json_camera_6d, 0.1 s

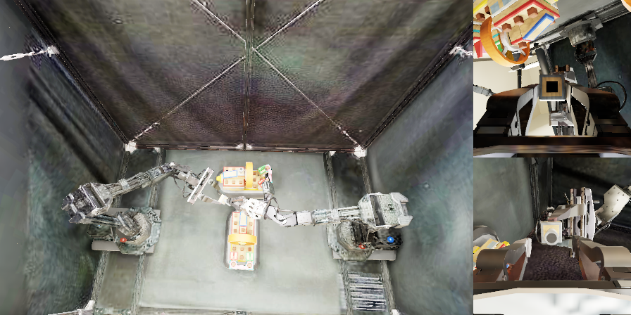R -14 170 1006, -84 -22 50, -39 -40 -83, 52. L -59 158 1030, 84 53 13, 51 -85 13, 31. Camera 1228, 0 -44 -90
{"right": {"position": [-0.014, 0.170, 1.006], "rotation": [-0.382, 0.891, -0.245, -0.387, -0.395, -0.833], "gripper": 0.052}, "left": {"position": [-0.059, 0.158, 1.030], "rotation": [-0.179, 0.047, 0.983, 0.513, -0.848, 0.134], "gripper": 0.031}}

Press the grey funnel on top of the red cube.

{"right": {"position": [-0.022, 0.170, 1.014], "rotation": [-0.379, 0.893, -0.242, -0.397, -0.394, -0.829], "gripper": 0.053}, "left": {"position": [-0.059, 0.158, 1.030], "rotation": [-0.178, 0.046, 0.983, 0.514, -0.847, 0.133], "gripper": 0.000}}
